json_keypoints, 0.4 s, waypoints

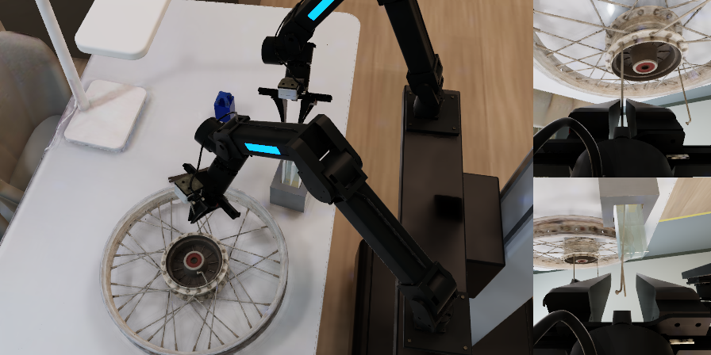R 305 -162 202, 1 82 -57, -99 9 11, 26. L 485 86 169, 45 57 -68, -76 65 3, 2. Camera 246 607 1218, 8 -52 -85, -99 -15 0
{"right": {"points": [304.1, -260.5, 270.6, 327.9, -163.9, 199.7, 282.4, -159.8, 204.9]}, "left": {"points": [430.3, 17.7, 251.2, 476.5, 93.4, 169.6, 493.2, 79.3, 168.9]}}

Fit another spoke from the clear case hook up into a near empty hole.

{"right": {"points": [304.0, -260.2, 270.6, 327.9, -163.7, 199.6, 282.2, -159.6, 204.9]}, "left": {"points": [431.5, 20.5, 247.4, 478.9, 95.1, 165.7, 494.1, 82.1, 165.1]}}
